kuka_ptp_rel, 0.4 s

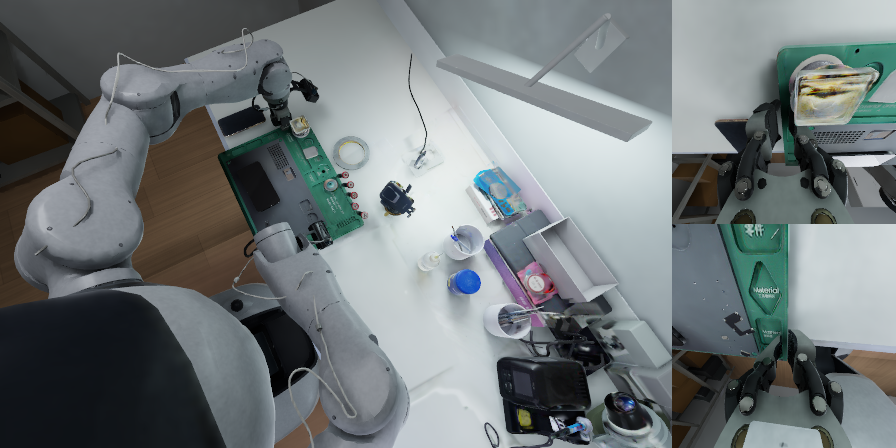R joints -1 -117 -36 -72 111 50 -16, 205 200 36, 0 12 -99, 0 -99 -12, 7. L joints 39 -27 -29 -52 12 -16 -66, 363 594 37, -2 1 -100, -1 -100 -1, 9. Camera 251 9 911, 13 25 -96, 89 -45 0

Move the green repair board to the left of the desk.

R: PTP_REL {A1 -5.58, A2 0.13, A3 3.58, A4 4.21, A5 -6.41, A6 4.39, A7 0.49}
R: GRIP(0.0)
L: PTP_REL {A1 -0.96, A2 -1.69, A3 0.14, A4 4.86, A5 0.96, A6 -3.15, A7 0.44}
L: GRIP(0.0)
